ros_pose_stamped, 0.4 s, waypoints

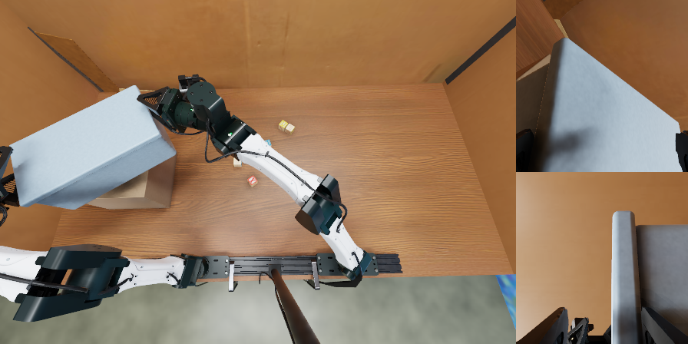R 399 309 368, 29 96 1, 0 1 -100, 43. L 245 585 377, 93 -4 -36, 30 -50 82, 88. Camera 68 36 788, 33 1 -94, -2 -100 -2
right_pose: {position: {x: 0.3990, y: 0.3087, z: 0.3679}, orientation: {x: -0.696, y: 0.103, z: -0.104, w: 0.703}}
right_gripper: {position: 0.0434}
left_pose: {position: {x: 0.2451, y: 0.5847, z: 0.3766}, orientation: {x: 0.719, y: 0.406, z: 0.480, w: 0.296}}
left_gripper: {position: 0.0880}

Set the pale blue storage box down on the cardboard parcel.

right_pose: {position: {x: 0.4005, y: 0.3093, z: 0.3555}, orientation: {x: -0.695, y: 0.102, z: -0.107, w: 0.704}}
right_gripper: {position: 0.0431}
left_pose: {position: {x: 0.2433, y: 0.5851, z: 0.3657}, orientation: {x: 0.715, y: 0.413, z: 0.474, w: 0.307}}
left_gripper: {position: 0.0860}
